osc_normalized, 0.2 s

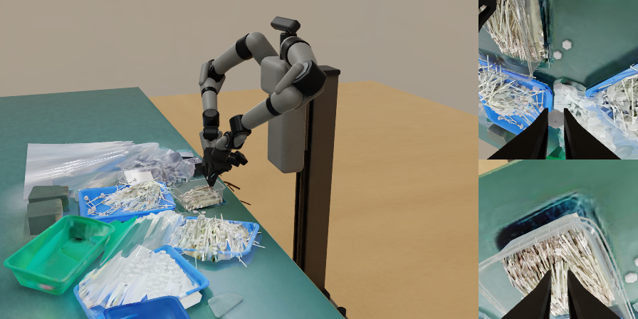R 311 -42 75, 0 -1 -100, 30 96 -1, 14. L 356 104 162, 28 -35 -89, -12 91 -40, 13. Base. Camera 781 1712 833, -30 -89 -34, -95 31 0

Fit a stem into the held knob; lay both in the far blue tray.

[-0.001, 0.005, 0.000, 0.000, 0.000, 0.000, 0.66, 0.023, 0.033, 0.072, -0.016, -0.119, -0.230, 1.00, 0.000, 0.000, 0.000]
